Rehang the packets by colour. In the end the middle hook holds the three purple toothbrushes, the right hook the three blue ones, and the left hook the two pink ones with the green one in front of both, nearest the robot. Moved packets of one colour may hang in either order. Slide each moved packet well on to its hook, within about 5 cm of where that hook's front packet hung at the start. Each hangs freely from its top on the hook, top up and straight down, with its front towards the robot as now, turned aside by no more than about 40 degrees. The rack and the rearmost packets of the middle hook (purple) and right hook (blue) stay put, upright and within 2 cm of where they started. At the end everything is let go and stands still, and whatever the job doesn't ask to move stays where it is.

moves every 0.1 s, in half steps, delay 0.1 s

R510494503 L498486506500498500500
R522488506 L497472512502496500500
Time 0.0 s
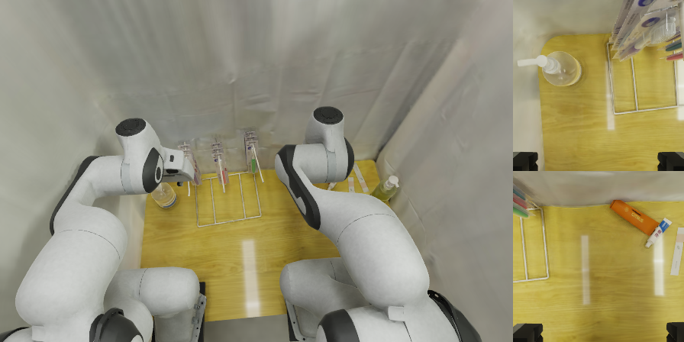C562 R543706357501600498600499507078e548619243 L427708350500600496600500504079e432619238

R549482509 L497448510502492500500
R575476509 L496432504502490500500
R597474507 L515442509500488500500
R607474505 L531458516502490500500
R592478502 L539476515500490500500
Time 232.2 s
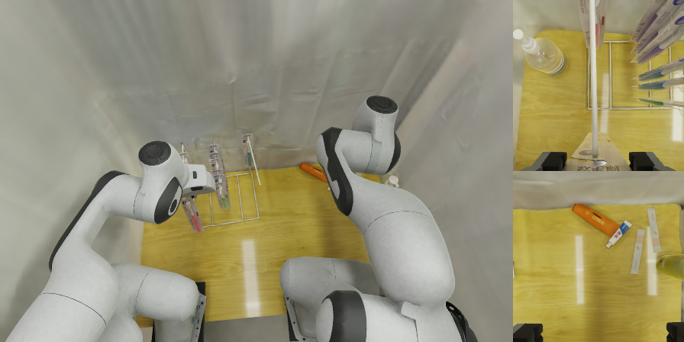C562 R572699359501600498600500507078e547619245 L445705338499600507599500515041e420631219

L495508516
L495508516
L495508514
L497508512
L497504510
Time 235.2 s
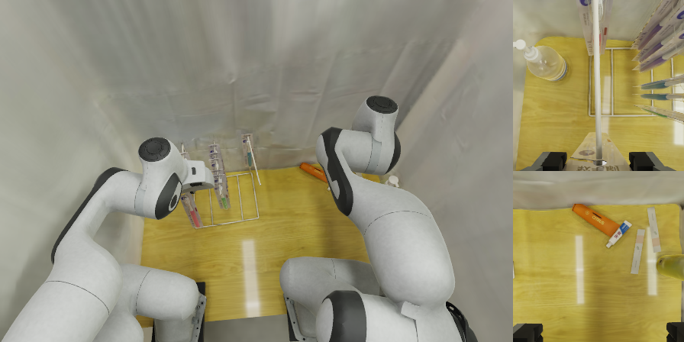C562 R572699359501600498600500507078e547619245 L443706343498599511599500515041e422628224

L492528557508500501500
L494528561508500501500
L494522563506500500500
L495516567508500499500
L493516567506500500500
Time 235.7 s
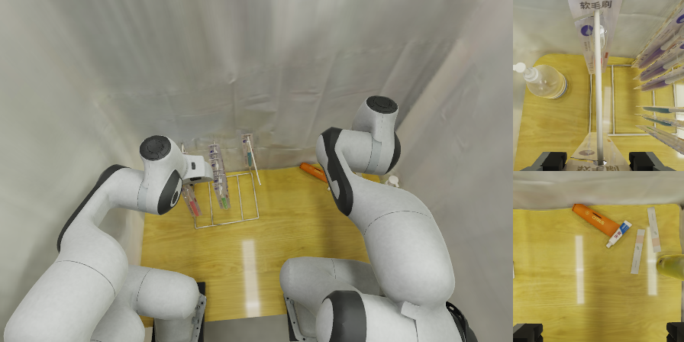C562 R572699359501600498600500507078e547619245 L442707352497599517599500515041e424624230

L493516567508500501500
L493516567508500501500
L492516565508500501500
L492516565508500499500
L492516563508498499500
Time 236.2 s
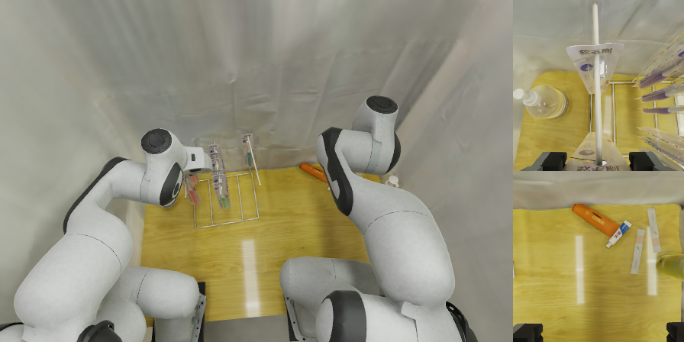C562 R572699359501600498600500507078e547619245 L440708361496597523599501514041e427619238

L493516551
L495514546506500500500
L495514542
L497512540506500500500
L496512534
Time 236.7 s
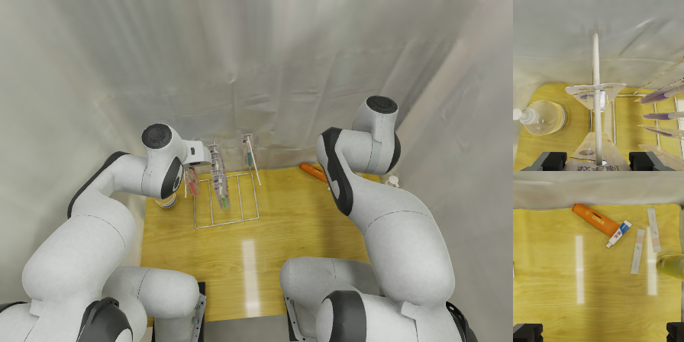C562 R572699359501600498600500507078e547619245 L439708367496596526599501514041e428617245

L496510534
L496508532
L496506532504498500500
L496506530
L494506528506500500500
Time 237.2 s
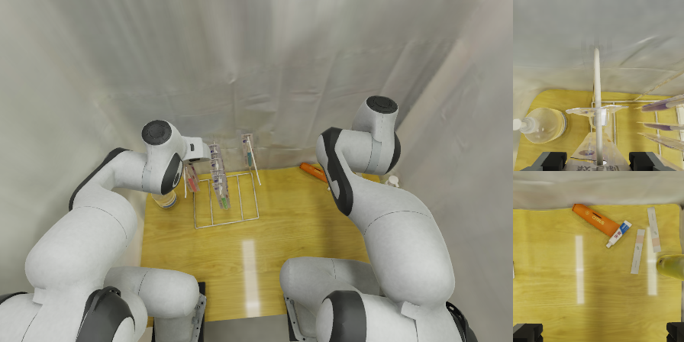C562 R572699359501600498600500507078e547619245 L438708371495596527599501514041e428616248

L496508522
L497508518
L499510516
L499510514
L501510514
L501510514
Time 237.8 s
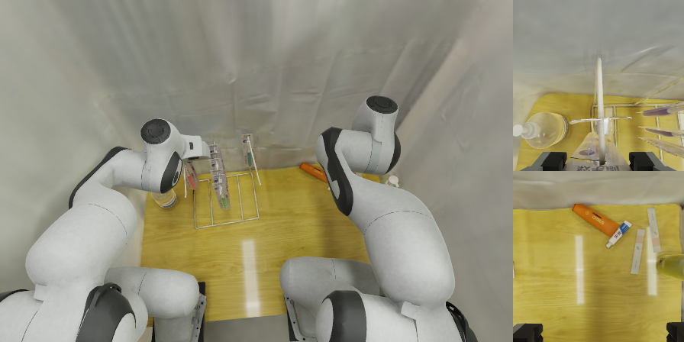C562 R572699359501600498600500507078e547619245 L438707372495596529599501514041e429616249

L501510512
L501510510
L502506506
L504500502
L504500498
